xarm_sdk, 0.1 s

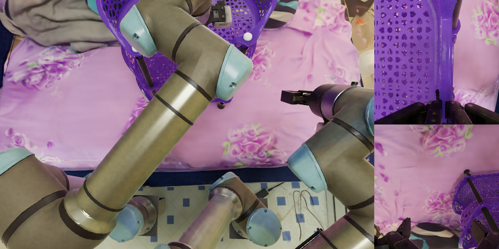R 373 -294 457, 50 -2 -87, 3 100 -1, 88. L 507 13 462, 14 2 -99, -98 -11 -14, 5. Camera 121 1 1034, 27 3 -96, 2 -100 -3
right.set_servo_cartesian([372.7, -294.4, 456.5, -179.2, 29.7, 178.9])
right.set_gripper_position(850)
left.set_servo_cartesian([507.5, 13.5, 461.9, -172.0, 0.3, -83.8])
left.set_gripper_position(53)

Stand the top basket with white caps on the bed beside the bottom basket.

left.set_servo_cartesian([508.5, 14.3, 475.1, -172.1, 0.4, -83.8])
left.set_gripper_position(0)
